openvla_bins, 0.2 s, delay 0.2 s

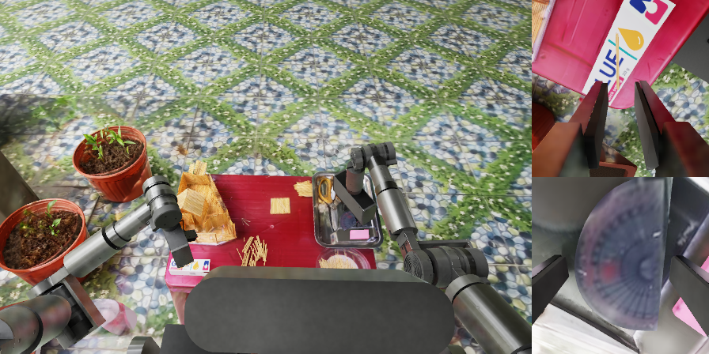R 279 126 1164, 15 58 80, 46 67 -58, 64. L -234 216 991, 0 65 76, 46 68 -57, 16. Camera 987, 0 -65 -76

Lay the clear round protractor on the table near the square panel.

128 129 129 128 128 128 206 128 128 128 128 128 128 49
